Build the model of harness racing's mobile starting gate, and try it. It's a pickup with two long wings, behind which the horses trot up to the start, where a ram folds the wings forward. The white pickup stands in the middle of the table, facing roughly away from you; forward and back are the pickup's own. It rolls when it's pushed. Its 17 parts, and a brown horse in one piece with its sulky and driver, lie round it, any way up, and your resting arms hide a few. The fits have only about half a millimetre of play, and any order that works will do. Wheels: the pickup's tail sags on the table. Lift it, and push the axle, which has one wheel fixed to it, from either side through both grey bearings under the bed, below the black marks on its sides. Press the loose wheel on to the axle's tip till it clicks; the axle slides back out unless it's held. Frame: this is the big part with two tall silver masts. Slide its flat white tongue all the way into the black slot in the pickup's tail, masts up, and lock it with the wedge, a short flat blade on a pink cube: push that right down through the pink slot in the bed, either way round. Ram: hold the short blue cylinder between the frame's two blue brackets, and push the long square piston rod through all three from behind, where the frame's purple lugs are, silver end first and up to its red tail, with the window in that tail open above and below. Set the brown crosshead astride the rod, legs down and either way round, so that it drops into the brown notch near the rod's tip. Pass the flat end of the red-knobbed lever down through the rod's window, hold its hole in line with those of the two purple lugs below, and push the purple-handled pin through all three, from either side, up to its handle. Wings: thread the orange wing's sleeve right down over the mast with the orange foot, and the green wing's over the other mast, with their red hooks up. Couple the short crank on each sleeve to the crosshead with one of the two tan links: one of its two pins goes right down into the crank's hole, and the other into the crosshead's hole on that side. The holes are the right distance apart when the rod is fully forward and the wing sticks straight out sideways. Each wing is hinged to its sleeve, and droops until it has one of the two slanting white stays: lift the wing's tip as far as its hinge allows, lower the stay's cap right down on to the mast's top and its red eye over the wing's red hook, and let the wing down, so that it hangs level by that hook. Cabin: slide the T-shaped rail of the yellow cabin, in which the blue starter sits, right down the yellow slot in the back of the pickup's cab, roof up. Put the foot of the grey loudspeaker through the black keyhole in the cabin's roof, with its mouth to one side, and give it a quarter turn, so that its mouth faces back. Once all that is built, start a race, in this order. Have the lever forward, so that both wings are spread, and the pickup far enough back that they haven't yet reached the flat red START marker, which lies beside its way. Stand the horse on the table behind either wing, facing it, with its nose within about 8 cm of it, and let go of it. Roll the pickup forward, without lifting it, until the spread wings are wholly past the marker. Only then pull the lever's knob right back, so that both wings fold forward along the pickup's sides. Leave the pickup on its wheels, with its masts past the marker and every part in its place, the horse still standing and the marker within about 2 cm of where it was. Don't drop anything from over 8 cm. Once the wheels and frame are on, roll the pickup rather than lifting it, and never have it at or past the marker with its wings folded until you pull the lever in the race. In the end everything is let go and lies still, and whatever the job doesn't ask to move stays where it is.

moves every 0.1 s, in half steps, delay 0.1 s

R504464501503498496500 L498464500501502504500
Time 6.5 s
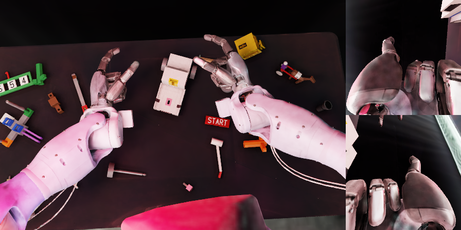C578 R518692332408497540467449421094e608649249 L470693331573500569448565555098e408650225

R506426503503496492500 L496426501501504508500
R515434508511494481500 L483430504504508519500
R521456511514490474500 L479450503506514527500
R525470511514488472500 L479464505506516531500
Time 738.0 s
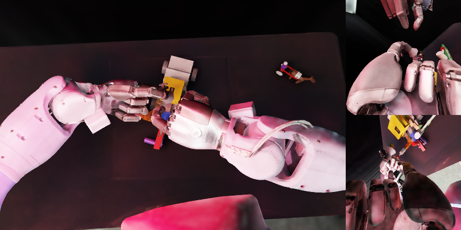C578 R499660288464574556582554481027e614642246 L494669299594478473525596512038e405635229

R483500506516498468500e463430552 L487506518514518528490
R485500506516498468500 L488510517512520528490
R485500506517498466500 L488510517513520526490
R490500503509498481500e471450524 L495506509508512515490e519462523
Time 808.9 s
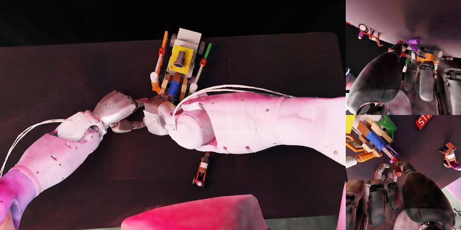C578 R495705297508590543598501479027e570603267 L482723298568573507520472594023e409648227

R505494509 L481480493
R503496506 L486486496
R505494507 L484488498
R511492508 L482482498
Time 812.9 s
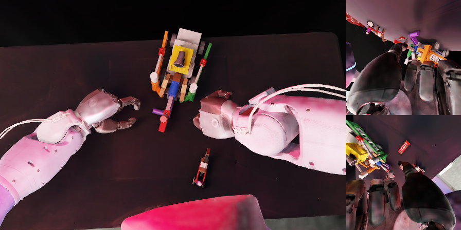C578 R527682291508590543598501479027e602586248 L473715296568573507521473594023e402643221

R504496499
R506496497
R506496497
R506496499
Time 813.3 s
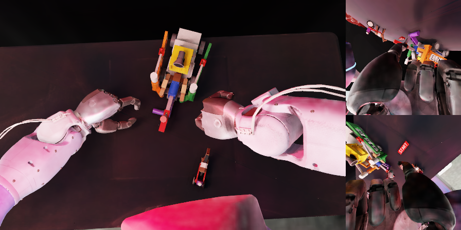C578 R528681291508590543598501479027e603586247 L473715296568573507521473594023e402643221

R504496499
R504496497e515508494
R506496497e517510494
R506498499
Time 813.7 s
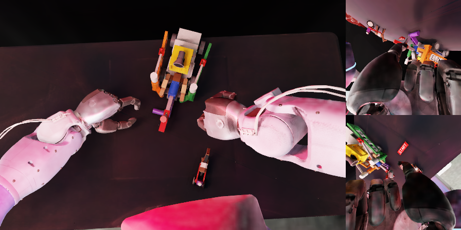C578 R529681290508590543598501479027e605586246 L473715296568573507521473594023e402643221

R506496499
R504498499
hold
hold
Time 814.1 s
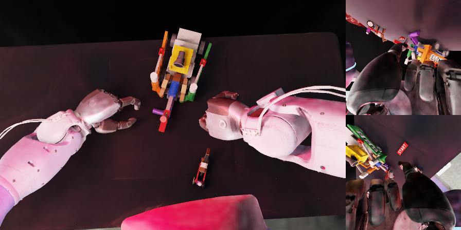C578 R530680290508590543598502479027e607586245 L473715296568573507521473594023e402643221

hold
hold
hold
hold
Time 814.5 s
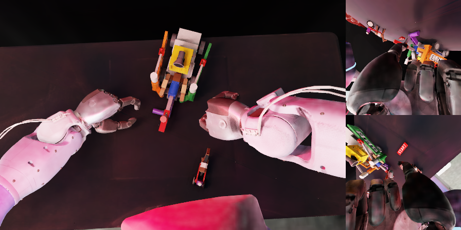C578 R530680290508590543598502479027e607586245 L473715296568573507521473594023e402643221

hold
hold
hold
hold
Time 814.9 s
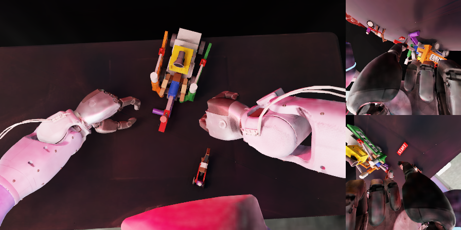C578 R530680290508590543598501479027e607586245 L473715296568573507521473594023e402643221

hold
hold
hold
hold
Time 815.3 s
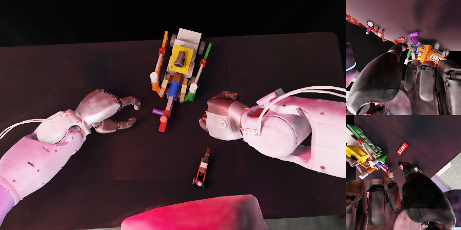C578 R530680290508590543598501479027e607586245 L473715296568573507521473594023e402643221

done
